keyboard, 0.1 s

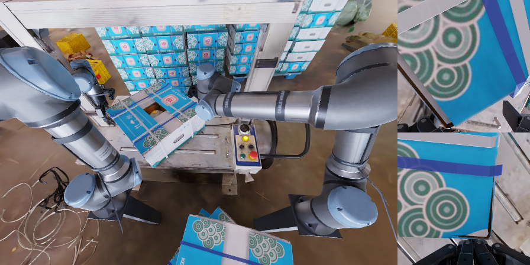R 13 621 593, -1 99 13, 66 -9 75, 0. L -589 622 599, -5 98 -19, 30 -17 -94, 88. Camera 757, -3 80 60, 100 4 0

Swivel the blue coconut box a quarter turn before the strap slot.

R> w1 L> s1 x1
